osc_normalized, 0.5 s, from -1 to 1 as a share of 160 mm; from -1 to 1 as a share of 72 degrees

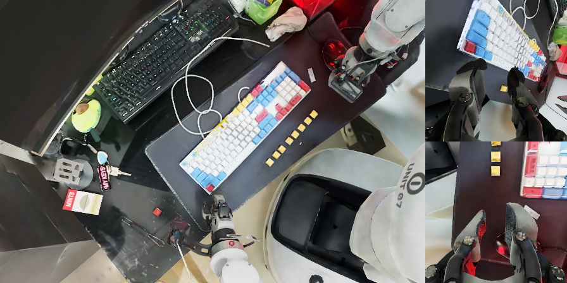R 213 -283 126, 13 41 -90, 95 -31 0, 23. L 394 109 117, 45 -64 -62, 9 -66 75, 23. Camera 379 167 1120, 7 -19 -98, -92 -39 0

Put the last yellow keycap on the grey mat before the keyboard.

[0.000, 0.000, 0.000, 0.002, 0.000, -0.001, 0.61, -0.002, 0.003, -0.003, 0.000, 0.000, 0.000, 0.60]
